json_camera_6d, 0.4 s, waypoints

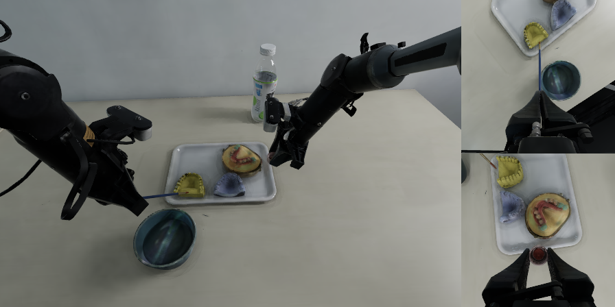R 105 6 559, -42 61 67, 10 -71 70, 31. L -167 71 379, 12 58 81, 80 42 -42, 3. Camera 464, -2 -71 -71
{"right": {"position": [0.105, 0.006, 0.559], "rotation": [-0.902, -0.359, -0.238, 0.097, -0.708, 0.699], "gripper": 0.031}, "left": {"position": [-0.167, 0.071, 0.379], "rotation": [0.588, -0.695, 0.414, 0.800, 0.424, -0.424], "gripper": 0.003}}

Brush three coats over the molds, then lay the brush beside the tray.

{"right": {"position": [0.105, 0.006, 0.559], "rotation": [-0.902, -0.359, -0.239, 0.097, -0.709, 0.699], "gripper": 0.023}, "left": {"position": [-0.167, 0.061, 0.363], "rotation": [0.579, -0.702, 0.414, 0.805, 0.415, -0.424], "gripper": 0.000}}
